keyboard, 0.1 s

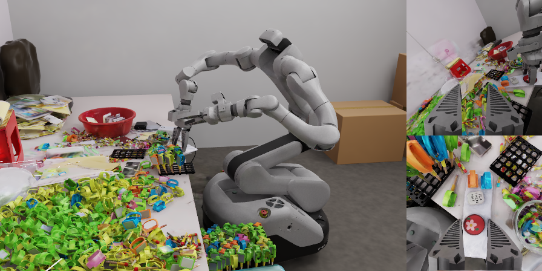R -134 806 2020, -16 98 -15, -68 0 73, 77. L -91 559 1736, -92 28 29, 40 56 73, 77. Camera 839, 0 34 94, 100 0 0

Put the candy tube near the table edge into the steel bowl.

R> d1 r15 w2 L> z2
